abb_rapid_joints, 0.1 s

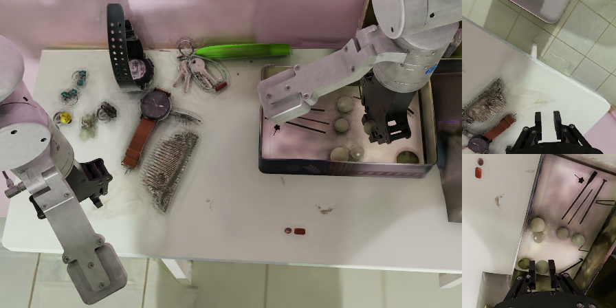R joints 126 32 -128 -93 40 29 71, 426 -150 84, 0 0 -100, 96 29 0, 17. L joints -136 47 133 -116 -23 -5 -72, 330 197 73, 0 0 -100, -54 84 0, 17. Camera 138 -6 708, 37 4 -93, 2 -100 -4
T_ROB_R: MoveAbsJ [126.4,32.1,-128.3,-93.3,40.4,28.6,71.4], vmax, fine, tool0;
T_ROB_R: g_MoveTo 17.3;
T_ROB_L: MoveAbsJ [-135.5,47.1,133.4,-116.1,-23.3,-5.4,-71.6], vmax, fine, tool0;
T_ROB_L: g_MoveTo 17.0;

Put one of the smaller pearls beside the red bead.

T_ROB_R: MoveAbsJ [129.4,33.1,-125.6,-103.4,43.7,36.0,68.5], vmax, fine, tool0;
T_ROB_R: g_MoveTo 0.0;
T_ROB_L: g_MoveTo 16.9;
